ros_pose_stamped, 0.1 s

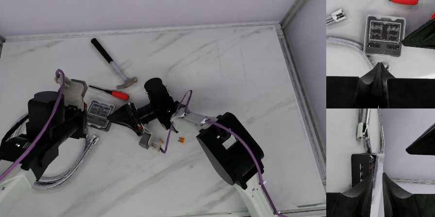R 377 130 46, -36 93 -12, 6 15 99, 17. L 362 199 112, 64 -20 -74, -28 -96 1, 0. Camera 142 -10 763, 34 -4 -94, -8 -100 1
right_pose: {position: {x: 0.3770, y: 0.1297, z: 0.0461}, orientation: {x: 0.096, y: -0.741, z: -0.645, w: 0.158}}
right_gripper: {position: 0.0166}
left_pose: {position: {x: 0.3618, y: 0.1991, z: 0.1118}, orientation: {x: 0.924, y: -0.133, z: 0.354, w: 0.055}}
left_gripper: {position: 0.0000}

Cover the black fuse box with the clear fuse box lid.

right_pose: {position: {x: 0.3784, y: 0.1298, z: 0.0505}, orientation: {x: 0.097, y: -0.741, z: -0.646, w: 0.151}}
right_gripper: {position: 0.0263}
left_pose: {position: {x: 0.3618, y: 0.1991, z: 0.1117}, orientation: {x: 0.924, y: -0.133, z: 0.353, w: 0.056}}
